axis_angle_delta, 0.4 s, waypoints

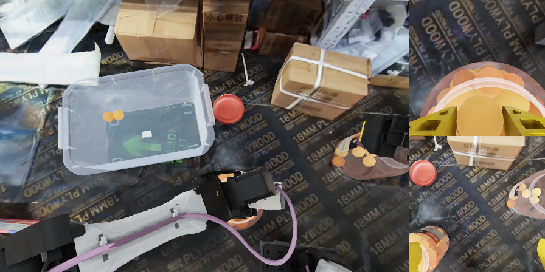R 276 -322 481, 45 -2 -89, -2 -100 1, 94. L 157 -121 229, 6 -49 -87, -99 -11 -1, 37. Camera 142 0 844, 26 3 -96, 10 -100 0

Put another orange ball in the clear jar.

right position: 0.0 0.0 0.0
left position: -0.5 0.4 -1.4; rotation: 0.58 0.69 0.43 1.3; gripper: 3.5
